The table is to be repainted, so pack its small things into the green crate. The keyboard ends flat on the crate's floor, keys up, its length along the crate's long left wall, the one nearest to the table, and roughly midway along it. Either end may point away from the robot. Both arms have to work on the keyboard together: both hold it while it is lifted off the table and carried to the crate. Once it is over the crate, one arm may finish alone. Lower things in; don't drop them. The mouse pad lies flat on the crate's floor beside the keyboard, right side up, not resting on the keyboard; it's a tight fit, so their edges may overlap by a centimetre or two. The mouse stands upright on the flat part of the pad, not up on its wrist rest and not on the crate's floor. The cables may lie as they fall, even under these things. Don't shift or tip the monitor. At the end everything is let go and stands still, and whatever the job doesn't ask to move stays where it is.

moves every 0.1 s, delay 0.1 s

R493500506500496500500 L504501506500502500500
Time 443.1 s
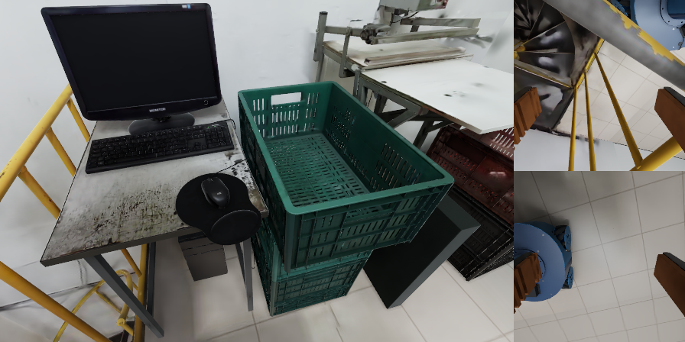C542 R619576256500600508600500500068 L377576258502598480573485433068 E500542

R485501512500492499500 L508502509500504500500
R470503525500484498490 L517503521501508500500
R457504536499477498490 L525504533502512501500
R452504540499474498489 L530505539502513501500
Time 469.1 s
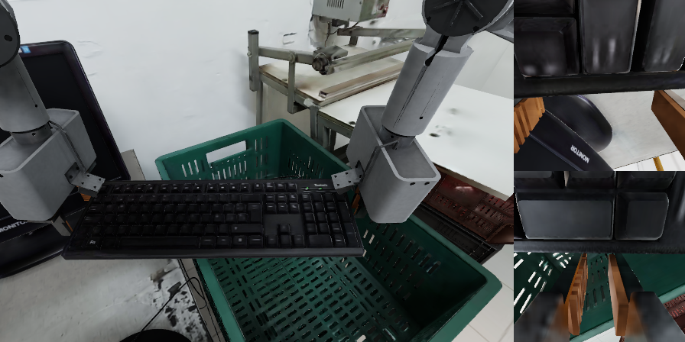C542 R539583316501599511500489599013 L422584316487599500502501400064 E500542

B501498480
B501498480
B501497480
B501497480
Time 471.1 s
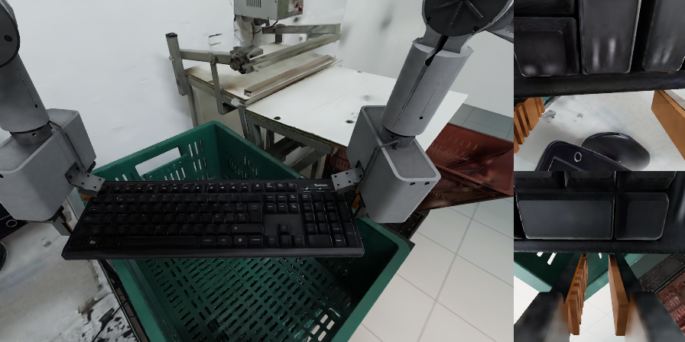C542 R539583316501599511500489599013 L422584316487599500502501400064 E500542

L502500500 B501497479
B501497479
L502500500 B501497480
L502500500 B500498480
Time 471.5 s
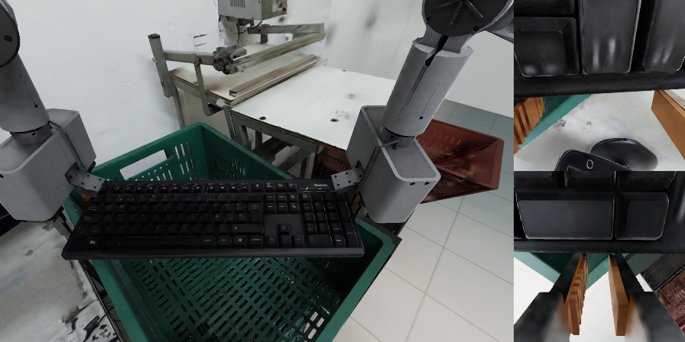C542 R539583316501599511500489599013 L422584316487599500502501400064 E500542

L502499500 B500498480
L502499500 B500497480
B500497480
L502500500 B500498485
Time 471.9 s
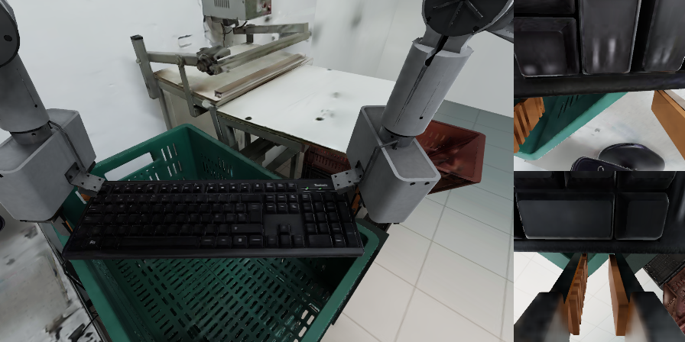C542 R539583316501599511500489599013 L422584316487599500502501400064 E500542

B500498491
hold
hold
hold
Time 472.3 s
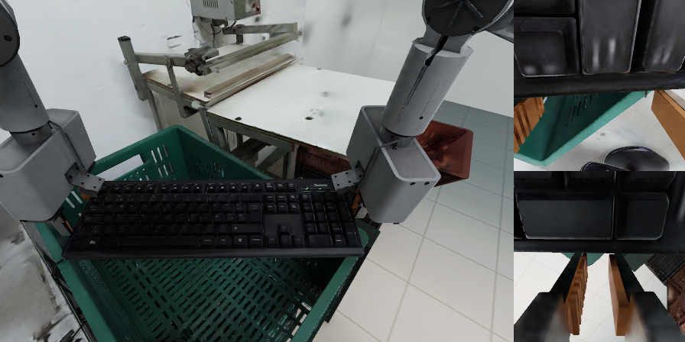C542 R539583316501599511500489599013 L422584316487599500502501400064 E500542

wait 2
R497499500 L503500500
R497499500 L503500500
R491500491499503501500 L498500506500504500500
R485501482497507501500 L493500513500508501500
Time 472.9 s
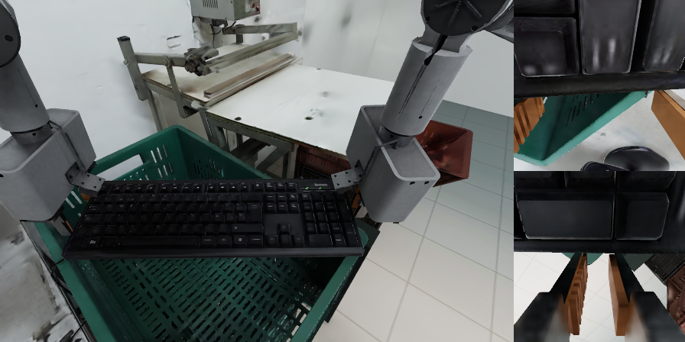C542 R538583316502599510501490599013 L422583316487599501501501400064 E500542

R481501476496510501500 L489501517500510502500
R478500473495511501500 L488501520501512502500
R475500472495511501500 L488501520501513502500
R474501473496511502500 L490502520500513501500
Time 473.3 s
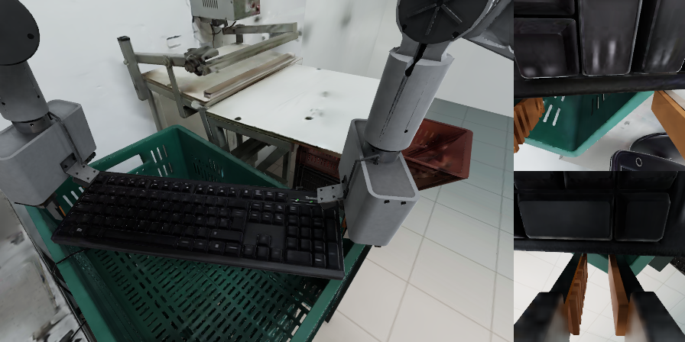C542 R531583305502600503516496599013 L416583324483598504486501401064 E500542

R473501473495511502500 L491502520500512502500
R473501474495511502500 L492501519501513502500
R472501474496511502500 L493501519501513501500
R470501475496511503500 L494502519500513502500
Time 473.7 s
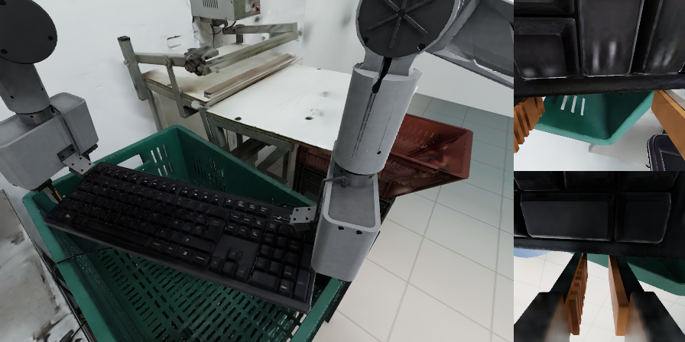C542 R520584294500600496534504594012 L410584333481598508469502405064 E500542

R470501475496511503500 L495502518500513502500
R469501475496511503500 L496502518501513502500
R468500477496511504500 L497502517501513502500
R467501477496511504500 L498501516501513502500
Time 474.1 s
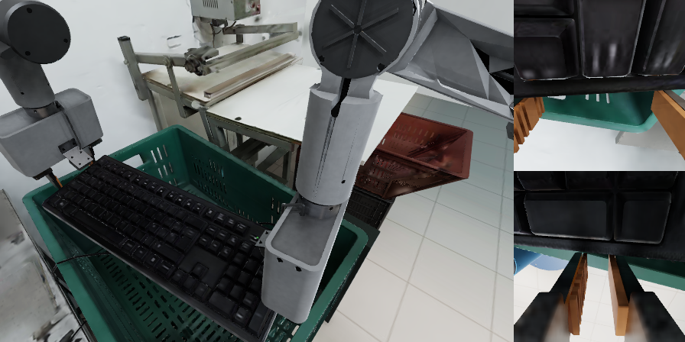C542 R506585281494599488552513584012 L406585343478597514450501413064 E500542

R467502478496511503500 L499502515501513501500
R467501479497511504500 L499502515501513501500
R475510486498507503500 L500511510500510501500
R484519493499504502500 L502519505500506501500
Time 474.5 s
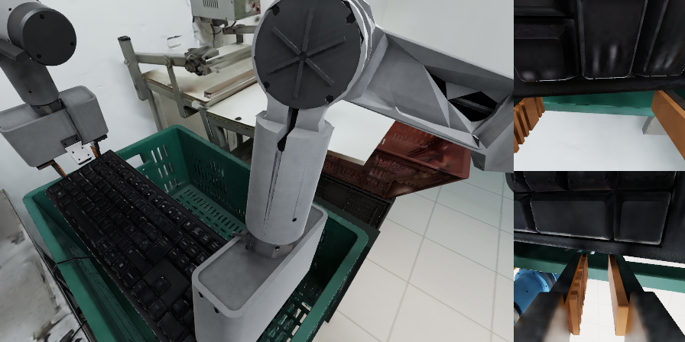C542 R494587272488598484564519575012 L405587349479596520437502422064 E500542

R491525497 L502526501499504500500
R497529500 L502531499
R498531501 L501532498
R498532501 L501532497
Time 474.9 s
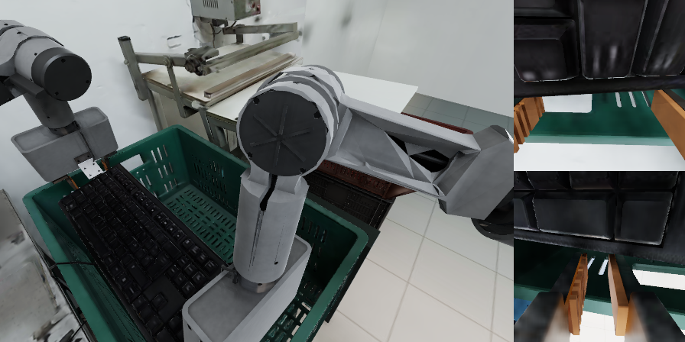C542 R491599270487598484565521573012 L405599350479596520435502424064 E500542

R498532501 L500533497
R497533501 L500534497
R496535500 L499536497
R495537499 L498538496
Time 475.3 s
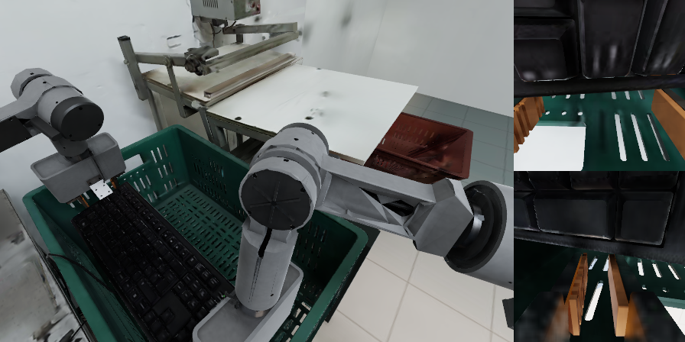C542 R491612270487598484565521573012 L404612350479596520435502424064 E500542

R495538498 L498538496
R495537499 L499538496
R495537499 L499538496
R495537498 L498538496
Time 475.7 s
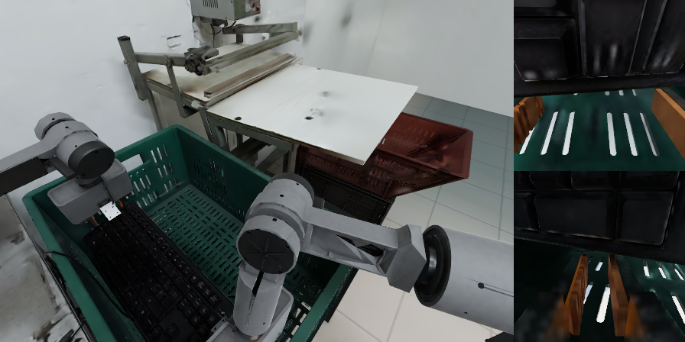C542 R489628269487598484565521573012 L403628349479596520435502424064 E500542

R495537498 L498538495
R495537499 L498538495
R496529499 L500529496
R497521499 L501521497
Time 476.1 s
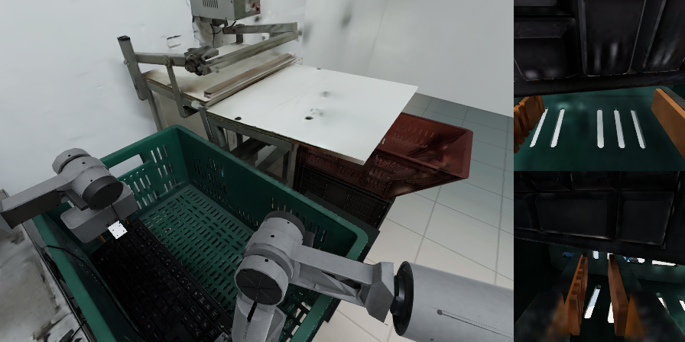C542 R488645268487598484565521573012 L401645347479596520435501424064 E500542

R497516500 L501517498
R497514500 L502515498
R498512500 L502513498
R498512500 L502513497
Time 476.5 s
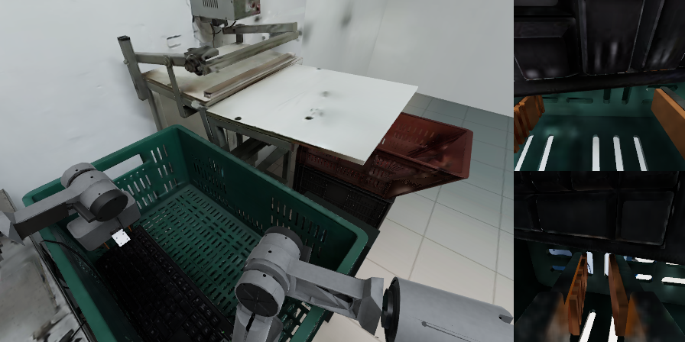C542 R487651268487598484566521573012 L401651347479596520435501424064 E500542

R498508501 L502509498
R498505501 L502506498
R498502501 L503503498
L503502498
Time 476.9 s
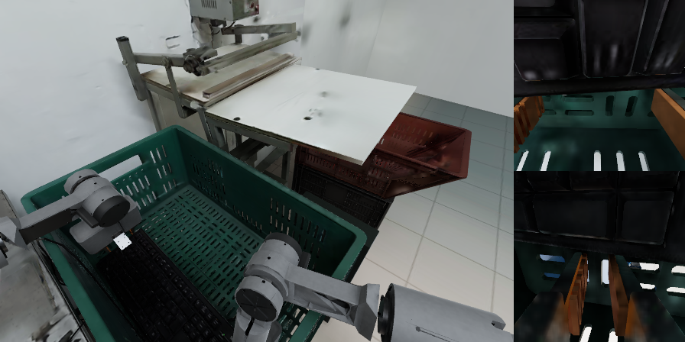C542 R487654268487598484565521573012 L400654347479596520435501424064 E500542

R499501502 L503502498
R499501502 L503502498
L503502498
L503502498
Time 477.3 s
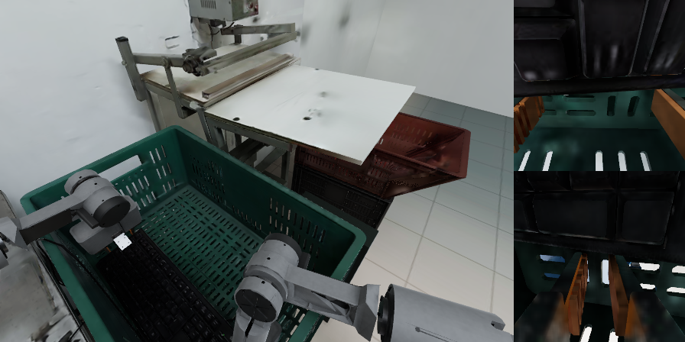C542 R487654268486598484565521573012 L400654347479596520435502424064 E500542

L503502498
L503502498
L502502498
L502502498
L503502498
L503502498
L503502498
R500500501 L502502499
R500500500 L501502500
R502500499 L499502501
R503500497 L497502503
R503485498 L498486503
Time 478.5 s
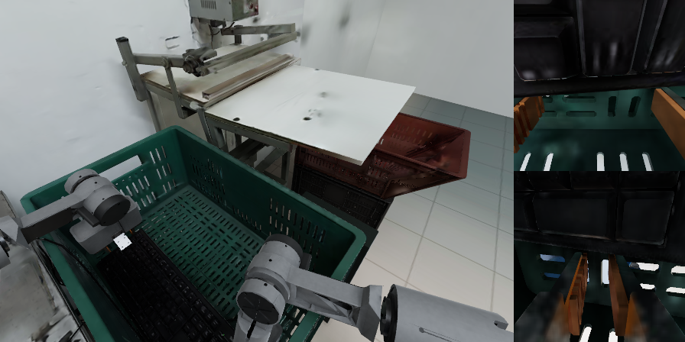C542 R487654268486598485565521573012 L400654348479596519434501425064 E500542

R503469499 L500470502
R502451503 L501451502
R501438505 L502439502
R501434505 L502435502
